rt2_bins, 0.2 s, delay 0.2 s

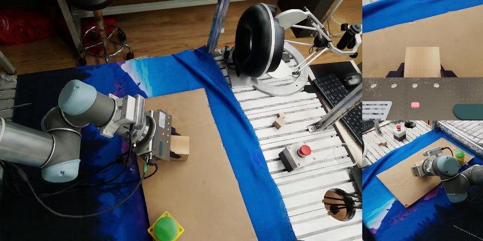R 596 4 54, 67 -18 -72, -26 -96 0, 59. Camera 483 -269 822, 17 42 -89, 97 -23 7

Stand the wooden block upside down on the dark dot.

0 128 128 128 128 128 128 212
